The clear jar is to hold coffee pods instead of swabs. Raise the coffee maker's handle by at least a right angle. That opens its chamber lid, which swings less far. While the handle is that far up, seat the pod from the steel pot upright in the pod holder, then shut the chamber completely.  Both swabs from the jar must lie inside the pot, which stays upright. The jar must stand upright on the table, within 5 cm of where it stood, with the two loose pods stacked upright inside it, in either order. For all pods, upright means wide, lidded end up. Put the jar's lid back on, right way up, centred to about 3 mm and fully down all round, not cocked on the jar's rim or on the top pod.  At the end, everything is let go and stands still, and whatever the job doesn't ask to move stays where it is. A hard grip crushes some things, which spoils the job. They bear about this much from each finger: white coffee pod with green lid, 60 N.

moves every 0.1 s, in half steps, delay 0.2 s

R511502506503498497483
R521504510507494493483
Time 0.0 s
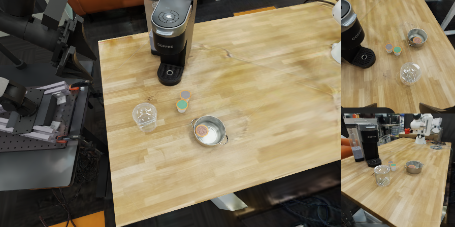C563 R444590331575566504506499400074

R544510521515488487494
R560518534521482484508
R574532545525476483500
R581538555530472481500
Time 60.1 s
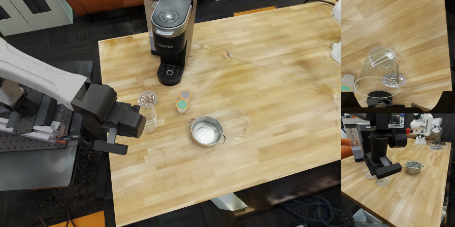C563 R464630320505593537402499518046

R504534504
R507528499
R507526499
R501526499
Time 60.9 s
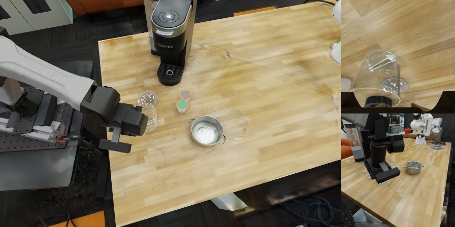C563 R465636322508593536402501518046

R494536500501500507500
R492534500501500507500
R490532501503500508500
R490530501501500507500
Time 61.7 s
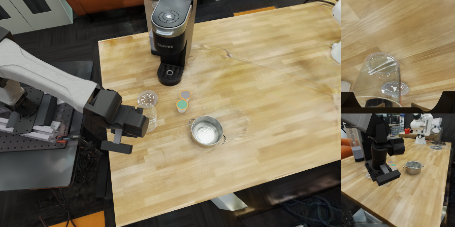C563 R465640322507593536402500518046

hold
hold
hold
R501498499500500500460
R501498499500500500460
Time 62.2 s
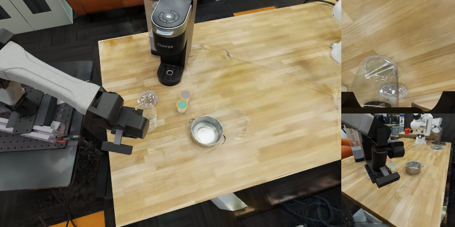C563 R465642323505593537402498518046

R501498499499500499469
R500498500500500500491
R499500499500500500493
R499500499500500500493
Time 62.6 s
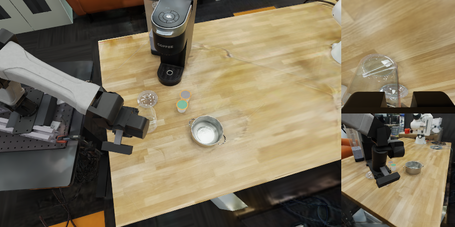C563 R465641323506593537402499518008

R499500499500500500493
R501482499499500496493
R506466497497500492493
R511444497490498482493
R517420494483496475493
R521410496470490471494
R527410496462484468494
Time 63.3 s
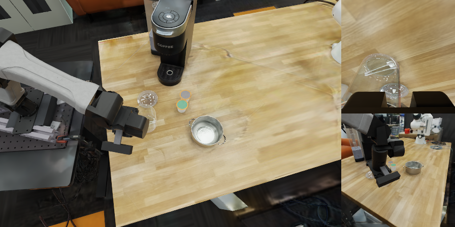C563 R465640322507593535402501518007

R530418498455482469494
R535422493452480469494
R537420486449480466494
R539416483449480464494
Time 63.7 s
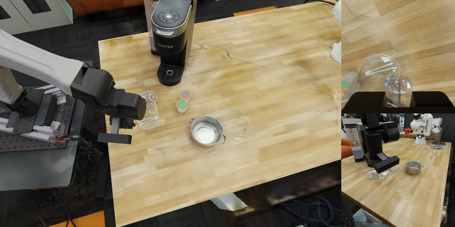C563 R467631323514597521401513510007

R539412480447480462494
R542412480447480462494
R551416477447480462494
R556422474447480462494
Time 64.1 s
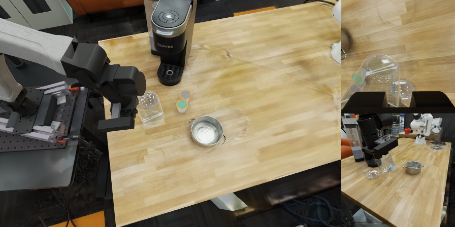C563 R470624323523597501403523495007

R568430468447480459494
R573436466447480459494
R585442460447480457494
R592450456447480457494
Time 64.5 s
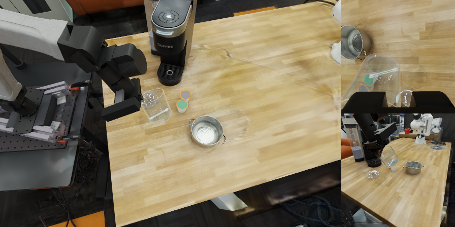C563 R476620321535592483408531478007

R596462454449480458494
R597476453447482459494
R602486454447482462494
R603496455447482465494
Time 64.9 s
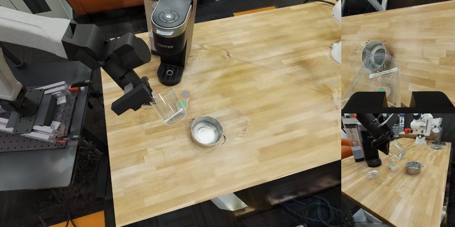C563 R487617316553579468417540461007

R602498454447482465494
R600492453447482465494
R600482453447482462494
R603474453447482459494
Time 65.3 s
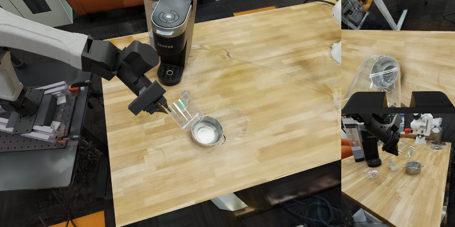C563 R500621310565563457426539444007

R602472454447482459494
R600472453447482459494
R593472451447484459494
R592464453447484459494
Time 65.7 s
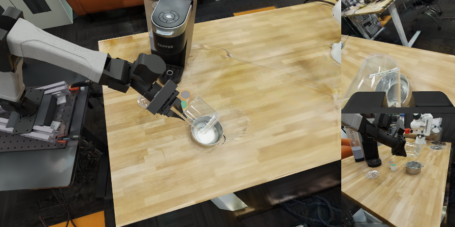C563 R513624305577543454439533428007

R585452460447482457494
R578438470447478454494
R562432480447476451494
R551434486447474451494
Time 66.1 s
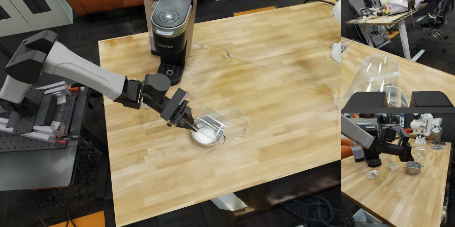C563 R524632298584525452447521418007

R542440488447474451494
R534444491449476452494
R525440494460482461494
R521436498463482463494
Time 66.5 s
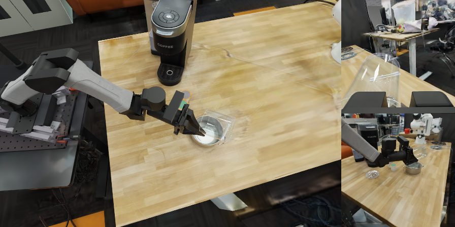C563 R530634296592502460460509409006

R520430500464482462494
R521432498464482462494
R516448498459482462494
R513462498454480464494
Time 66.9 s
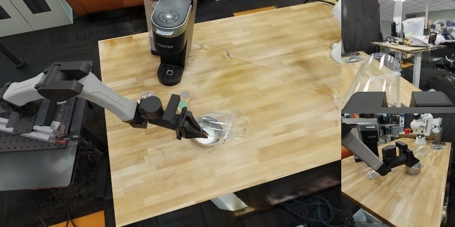C563 R532634295594487468468498405006

R507466501456480465494
R504462504457480466494
R501452507469486472494
R501440510477490475494
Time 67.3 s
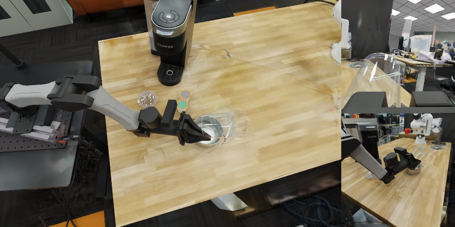C563 R534636293594472480475485404006

R499438510484494479494
R500442508490496482494
R500450506491496486494
R501454504491498486494
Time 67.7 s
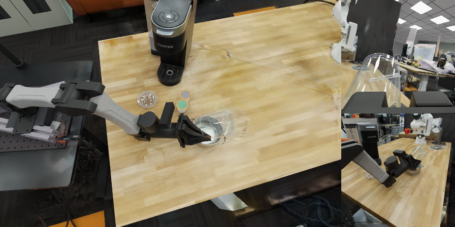C563 R534635293593466486478479405006

R500458503493498487494
R500466503496498490494
R499482501
R500494500
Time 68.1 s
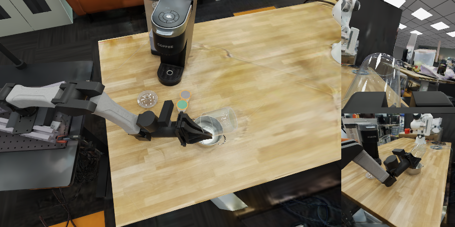C563 R534631294591461489479477405006

R501496499
R500496497
hold
hold
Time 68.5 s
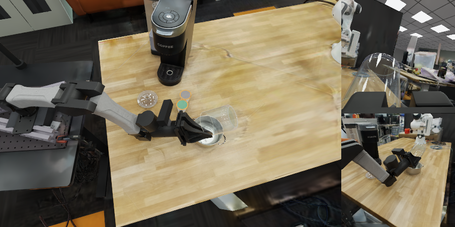C563 R534630294591460490479477405006

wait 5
R500492503504502501494
R499486507507502504494
R493476507516506510494
R489464506521510513494
R486454506530514515494
R486448509537514517494
R480460511541516521494
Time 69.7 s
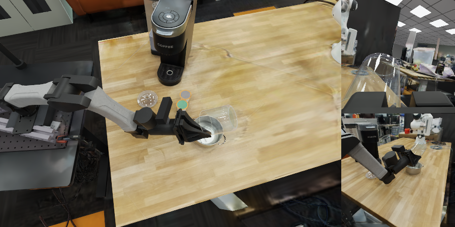C563 R532626294592465485477480405006

R476476510547518527494
R468504510551522531494
R463526512553522535494
R459542516554524536494
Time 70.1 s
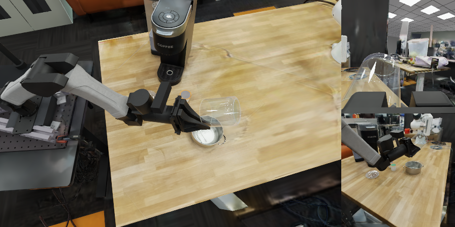C563 R529613296593474474472495404006

R456550516553524538494
R453550519553524538494
R451548519553524538494
R448544519553524538495
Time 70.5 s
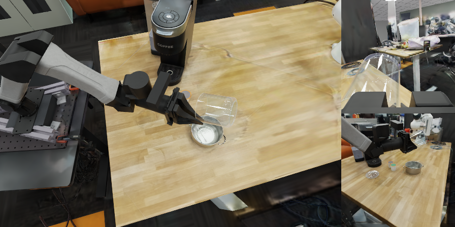C563 R523611298592495461462512408006

R444544520553526538495
R442546522553526538495
R444542523551526536495
R445532524550526535495
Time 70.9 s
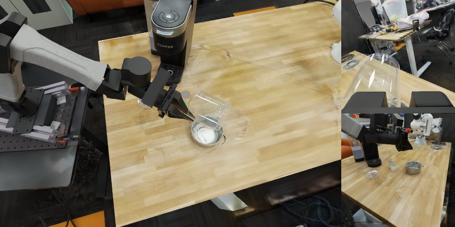C563 R516612300587518454450527417006

R445522524551526534495
R441516523550526532495
R438516523550526532495
R434522524550526535495
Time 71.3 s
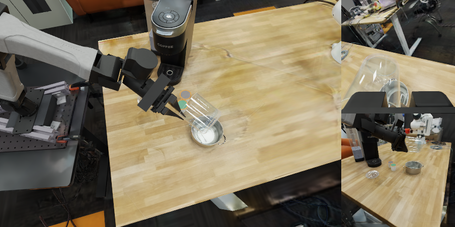C563 R510615303577542452437536431006

R432526529551524536495
R430528532551522536495
R425532530551522536495
R422538530553524538495
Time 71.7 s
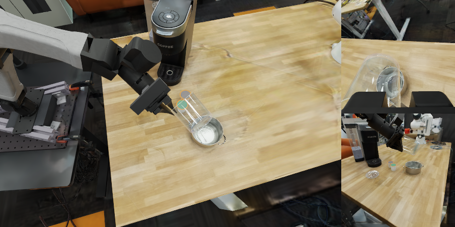C563 R502614307565561456426542448006

R422538533553524538495
R422536536553524538495
R425536539551522536495
R425540539553522538495
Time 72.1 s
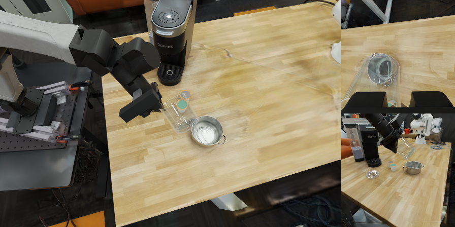C563 R493615310552579466415541466006

R425540539553522538495
R428536539553522538495
R430536540553522538495
R432534543553522538495
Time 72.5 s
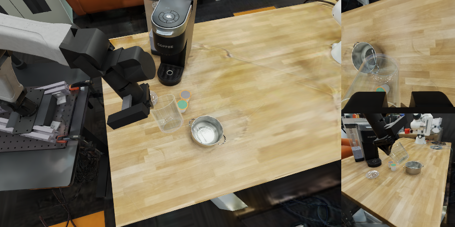C563 R483617313537591482407534484006

R432532543553522538495
R434536544553522538495
R431542544553522538495
R441570540550520538495
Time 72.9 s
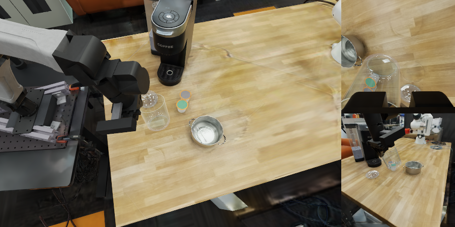C563 R474618317524597500403524501006

R452582534543516534495
R470578527536512527495
R486578520527510521495
R496576516520506517495
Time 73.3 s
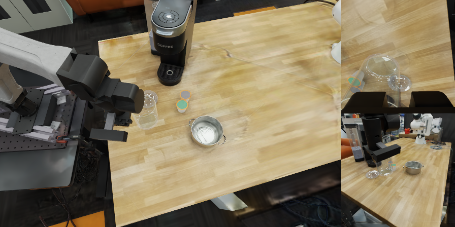C563 R466624320512598519401509513006

R499570513514506514495
R500562511511504511495
R499552510510504510495
R497550509509504508495
